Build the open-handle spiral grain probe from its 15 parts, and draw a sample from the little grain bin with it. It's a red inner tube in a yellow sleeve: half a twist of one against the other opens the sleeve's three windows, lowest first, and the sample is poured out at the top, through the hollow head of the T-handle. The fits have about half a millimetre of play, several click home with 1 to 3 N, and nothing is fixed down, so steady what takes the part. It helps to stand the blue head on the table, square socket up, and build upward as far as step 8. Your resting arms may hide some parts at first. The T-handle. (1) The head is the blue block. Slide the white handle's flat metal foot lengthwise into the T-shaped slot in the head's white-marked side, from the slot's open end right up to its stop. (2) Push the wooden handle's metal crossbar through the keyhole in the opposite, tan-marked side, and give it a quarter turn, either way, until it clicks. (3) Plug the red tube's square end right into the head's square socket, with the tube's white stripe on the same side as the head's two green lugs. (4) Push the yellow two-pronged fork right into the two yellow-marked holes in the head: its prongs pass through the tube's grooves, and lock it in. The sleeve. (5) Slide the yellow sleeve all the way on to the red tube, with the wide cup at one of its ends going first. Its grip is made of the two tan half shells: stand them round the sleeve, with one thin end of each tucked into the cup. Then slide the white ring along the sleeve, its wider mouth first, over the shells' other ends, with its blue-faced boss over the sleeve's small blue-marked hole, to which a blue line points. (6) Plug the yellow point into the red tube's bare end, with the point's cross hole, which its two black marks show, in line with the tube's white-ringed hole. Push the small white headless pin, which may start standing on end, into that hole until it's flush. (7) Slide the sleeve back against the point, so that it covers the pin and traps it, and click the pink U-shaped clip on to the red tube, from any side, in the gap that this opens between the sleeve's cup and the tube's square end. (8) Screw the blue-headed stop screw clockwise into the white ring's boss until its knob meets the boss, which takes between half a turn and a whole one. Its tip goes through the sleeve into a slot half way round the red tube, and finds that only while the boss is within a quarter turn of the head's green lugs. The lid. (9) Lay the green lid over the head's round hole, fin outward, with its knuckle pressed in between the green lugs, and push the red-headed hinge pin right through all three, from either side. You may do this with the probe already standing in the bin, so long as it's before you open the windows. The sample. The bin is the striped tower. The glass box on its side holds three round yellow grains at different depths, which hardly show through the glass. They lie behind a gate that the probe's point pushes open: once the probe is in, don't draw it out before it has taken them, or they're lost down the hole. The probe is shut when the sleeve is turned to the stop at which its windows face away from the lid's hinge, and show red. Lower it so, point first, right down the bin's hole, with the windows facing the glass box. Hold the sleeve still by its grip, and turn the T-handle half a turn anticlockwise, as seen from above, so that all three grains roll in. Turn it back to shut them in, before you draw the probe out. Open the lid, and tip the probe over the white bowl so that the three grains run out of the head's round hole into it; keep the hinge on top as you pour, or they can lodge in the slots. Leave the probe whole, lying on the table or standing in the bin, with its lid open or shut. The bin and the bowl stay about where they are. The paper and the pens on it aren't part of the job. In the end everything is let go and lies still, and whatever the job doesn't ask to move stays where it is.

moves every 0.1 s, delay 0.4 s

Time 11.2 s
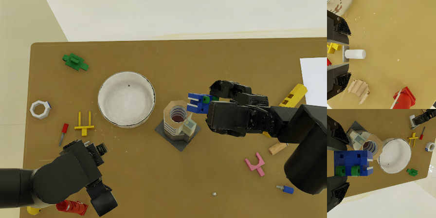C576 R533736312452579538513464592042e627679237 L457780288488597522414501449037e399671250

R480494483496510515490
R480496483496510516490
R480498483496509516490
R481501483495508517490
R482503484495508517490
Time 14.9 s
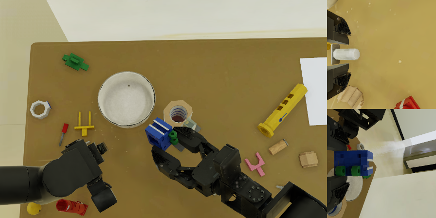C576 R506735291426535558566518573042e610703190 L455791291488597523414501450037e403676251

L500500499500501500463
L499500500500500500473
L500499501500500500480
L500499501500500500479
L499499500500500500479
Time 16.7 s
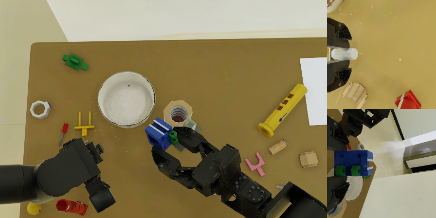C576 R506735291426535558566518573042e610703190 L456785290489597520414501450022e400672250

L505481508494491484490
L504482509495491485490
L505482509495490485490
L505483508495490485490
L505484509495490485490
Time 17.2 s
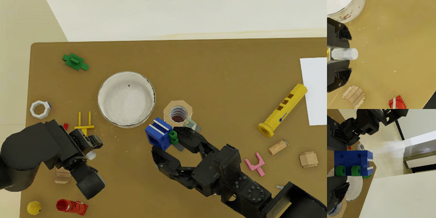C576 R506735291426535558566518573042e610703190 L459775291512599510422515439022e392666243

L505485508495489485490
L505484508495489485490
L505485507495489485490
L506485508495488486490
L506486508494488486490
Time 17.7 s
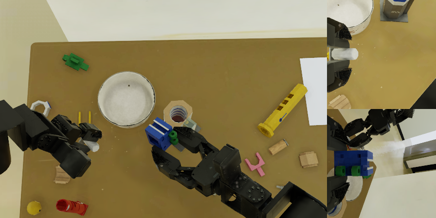C576 R506735291426535558566518573042e610703190 L463766294538593504441527424022e387663238

L507485508495488486490
L506486509495487487490
L507486508495487487490
L507486508495487487490
L507487507494487487490
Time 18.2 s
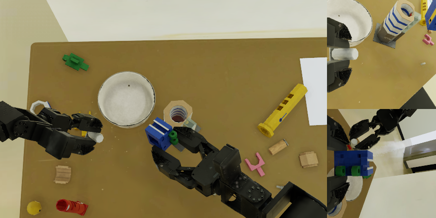C576 R506735291426535558566518573042e610703190 L467757298560580505466531411022e385664234

L508487507494487488490
L508486507494487488490
L509486507494486488490e498506489
L509486507494486489490e498506489
L510487505493486489490
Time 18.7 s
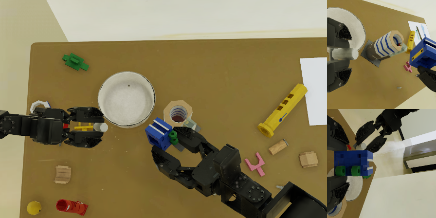C576 R506735291426535558566518573042e610703190 L471749302575564514495526404022e384665230

L510486506493486489490
L511487505493486490490
L511486505493486490490
L512486503493486490490
L512486503492485491490
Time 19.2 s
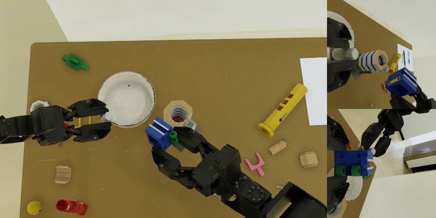C576 R506735291426535558566518573042e610703190 L476741306582550528525513404022e383667226

L513486502491486491490
L514485502492486492490
L514486501491485492490
L516485498491486492490
L516485497491487493490
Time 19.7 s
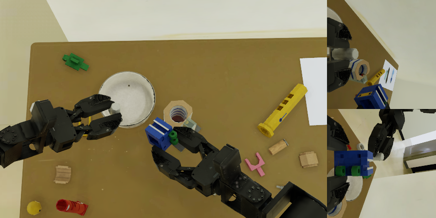C576 R506735291426535558566518573042e610703190 L482734309580541544551493414022e382667223

L517485496490487493490
L518486494492490495490
L520488491495494496490
L515492492498498498490
L510496494
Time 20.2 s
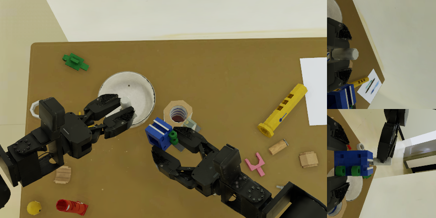C576 R506735291426535558566518573042e610703190 L489726310571540559570472434022e382667222

L506497496
L504498498
L502500499e501505498
Le501504498
hold
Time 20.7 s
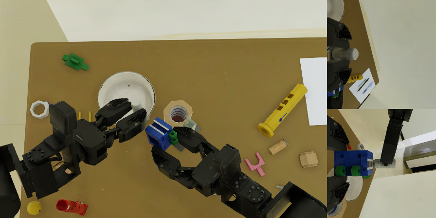C576 R506735291426535558566518573042e610703190 L495722306567541562574466442022e382668224

hold
hold
L502499499
L503498498
L504498497
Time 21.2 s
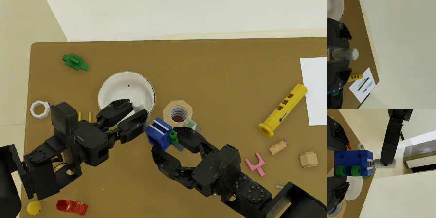C576 R506735291426535558566518573042e610703190 L496722306568541561574466442022e383669223

L504498498
L503498498
L502499499
hold
hold
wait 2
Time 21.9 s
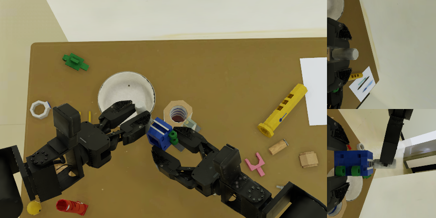C576 R506735291426535558566518573042e610703190 L497721305568541561574466442022e383669224

L500499500500501499490
L500499500
L500499499
L502498498
L504498497
L505498496
L505498496
L505498496
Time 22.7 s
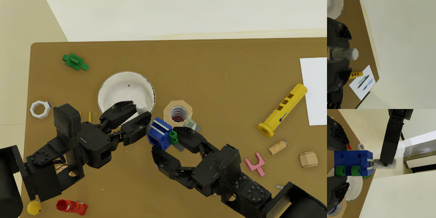C576 R506735291426535558566518573042e610703190 L498720304569540561573465441022e383669224

L506498496
L505498496
L506498495
L506498495
L506498495
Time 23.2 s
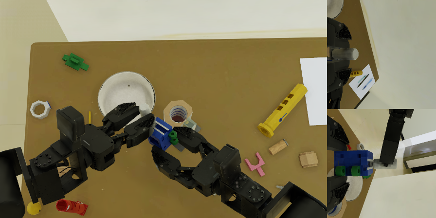C576 R506735291426535558566518573042e610703190 L500719303568540561573465441022e383670224

L506498495
L506498495
L506498495
L506498495
L506498494
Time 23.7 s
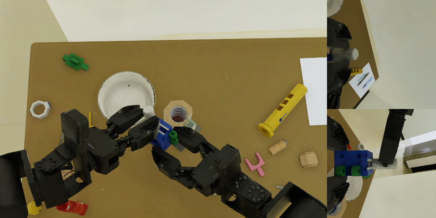C576 R506735291426535558566518573042e610703190 L502718301568540561573465441022e383670225

L506498495
L505498496
L506498495
L506498495
L505498496
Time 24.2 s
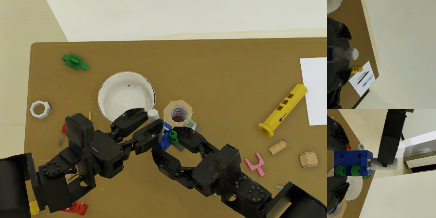C576 R506735291426535558566518573042e610703190 L504717299568540561573465441022e384671226

L503499497
L503499497
L503499497
L503499497
L503499497
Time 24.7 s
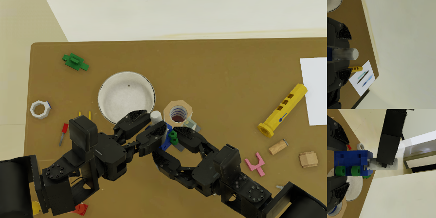C576 R506735291426535558566518573042e610703190 L506717298568540561573465441022e384671226

L503499497
L503499497
L503499497
L503499497
R499499500 L503499497
R499499500500500500514 L503499497
R499499500500500500513 L503499497
R499499500500500500511 L502499498
R500500500500500500505 L497501503
L497501503
L498501502
L498501502
L498500502
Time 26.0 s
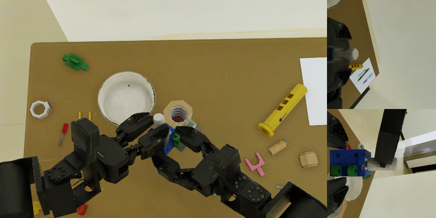C576 R506734291426535558566518573053e610703190 L507716297569540560572465440022e384672226

L498500502
L498500502
R512495493 L496501502501503494490
R523491485 L493501502501506487490
R528492484498503499500 L488506502500506486490
R528495485496506498500 L489506501499506486490
R528501489493509496477 L489505501499506486490
R527506492490512495477 L488505501499507486490
R527509496490514495482 L488505502499508486490
R526510497490514496493 L488505502499508486490
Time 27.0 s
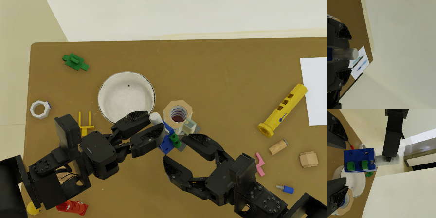C576 R514732285428536559568520571053e614696183 L505715297581526553558453434022e383672222

R526513499490515496500 L489505502499508487490
R527515501491515495500 L490505502499508487490
R526516502491515496500e489505492 L491503502499509487490
R526517503491516496500e488507494 L491503502498509487490
R526520504492517496500 L492503503498509488490
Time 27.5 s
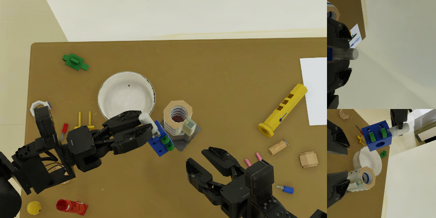C576 R528737282446552566584526548032e612691173 L500716297592503539532439428022e384675222

R525521504493517496500 L493504502499509488490e514518511
R523522504493517496500 L495503502499506491490e512515507
R522522505493517496500 L496503503499503495490
R522523505494517497500e483513502 L498501502
R522524506495517497500e487511504
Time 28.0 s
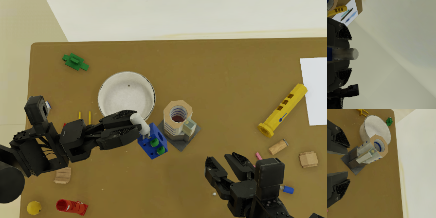C576 R542746282471566569595525517032e603695169 L496717296596480522503432426022e389681227

R521525505495517496500
R520524506496518497500
R519523507497518497500e486513509
R519524506497518496500e492512513
R518524506497517495500
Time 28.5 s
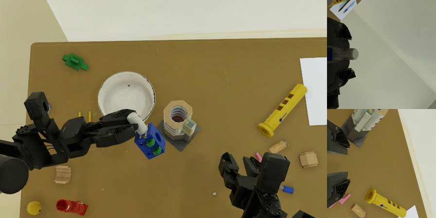C576 R555758284498575566597518482032e592702169 L495718297595474518495432427022e392685229

R517523505498518496500
R516521506499518496500e485513514
R515521505499517496500e492512518
R508512504500509497500
R507511502500509497500
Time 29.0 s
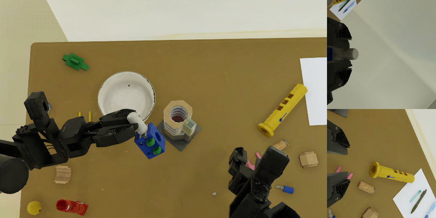C576 R566769287525578558586509450032e583709173 L495718297595474518495432427022e392685229

R510511502500512496500e496508515
R508512502500511497500e502508518
R507509504501508497500
R506507502500508497500
R504506501500507497500e502505514
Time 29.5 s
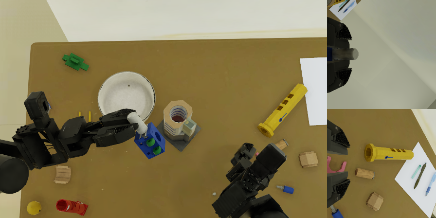C576 R573777288544576548571504430032e577714179 L495717297595474518495432427022e392685229

R504506502501506498500e508504515
R504505502501504498500
R503504501500505498500
R505504501500506498500
R503503502501504499500e504502510
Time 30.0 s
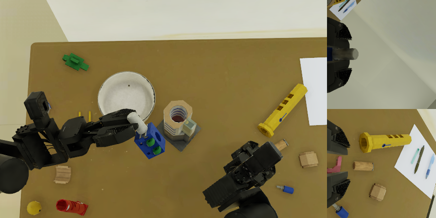C576 R577781289555573541559501419032e576717186 L495717297595474518495432427022e392685229

R502501500e508501507
hold
hold
hold
hold
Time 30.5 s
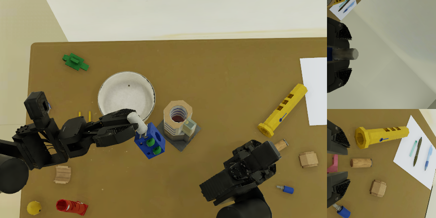C576 R579783289560571537552501415032e576718189 L495717297595474518495432427022e392685229

R506507504
R511513508
R512511507499500499500
R510508505e510500510
R508508505e512500510
R508507505
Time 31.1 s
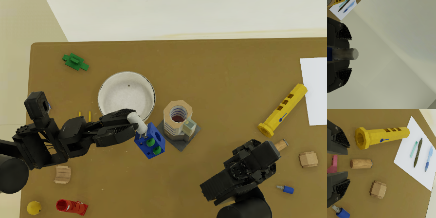C576 R580785290560571538553501415032e577718191 L495717297595474518495432427022e392685229

R505507504
R503504503
R504503503
R505504503
R506505503e508499506
